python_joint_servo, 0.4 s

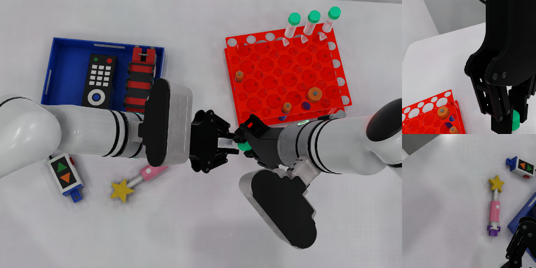R joints 123 69 -39 103 53 11 -170, 356 -36 214, 25 36 -90, 68 59 43, 20. L joints -46 -86 -52 -79 -103 48 -108, 366 -15 182, 11 -74 -67, -97 8 -24, 16. Camera 172 31 932, 27 0 -96, 0 -100 0
right.servo_j([2.145, 1.209, -0.673, 1.797, 0.920, 0.194, -2.975])
right.gripper.move(0.020)
left.servo_j([-0.811, -1.503, -0.910, -1.378, -1.797, 0.839, -1.884])
left.gripper.move(0.016)

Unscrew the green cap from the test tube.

right.servo_j([2.118, 1.175, -0.606, 1.812, 0.551, 0.130, -3.444])
right.gripper.move(0.000)
left.servo_j([-0.812, -1.503, -0.910, -1.377, -1.796, 0.839, -1.883])
left.gripper.move(0.000)
